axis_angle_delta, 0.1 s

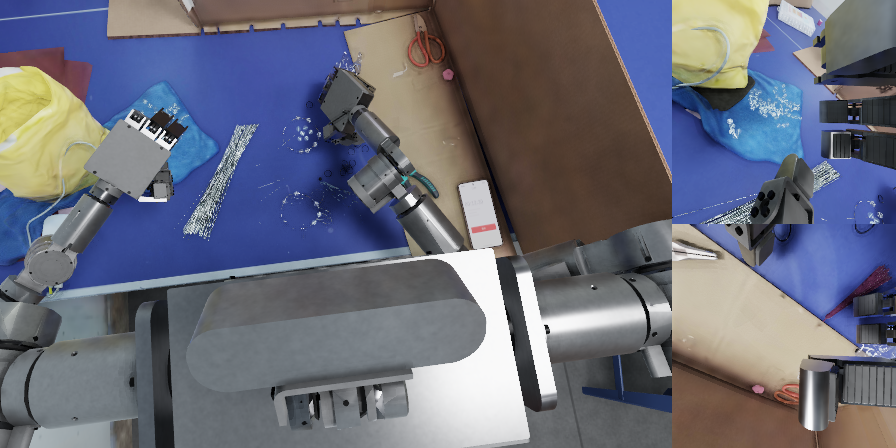R 472 -111 47, 0 -54 -84, -100 -6 5, 103, tips -60 -37 151, -90 -151 147, -69 -175 144, -5 -90 64. L 381 310 169, 21 13 -97, 95 -25 17, 21, tips -57 92 119, -57 117 115, -34 140 123, -11 105 32. Camera 65 -2 910, 17 -2 -99, -12 -99 0

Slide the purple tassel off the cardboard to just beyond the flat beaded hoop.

right position: 0.0 0.2 0.0; rotation: 0.09 0.07 -0.99 0.5; gripper: 10.5; thumb: 0.1 -0.1 0.0; index: 0.0 0.0 0.0; middle: 0.0 0.0 0.0; ring: 0.0 0.0 -0.1
left position: 0.0 0.0 0.0; gripper: 2.3; thumb: 0.0 0.0 -0.1; index: 0.0 0.0 0.0; middle: 0.0 0.0 0.0; ring: 0.0 0.0 0.1
